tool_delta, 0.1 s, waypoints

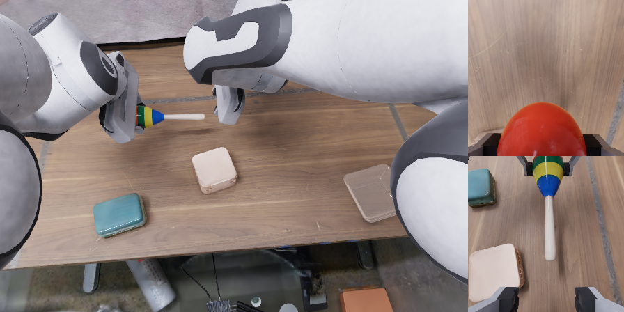R -32 558 461, -34 94 -4, -10 1 99, 45. L -225 602 444, 34 94 2, -10 1 100, 56. Camera 736, 1 87 49, 100 -1 0

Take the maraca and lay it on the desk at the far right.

R538505562500500500501 L500500500500500501492
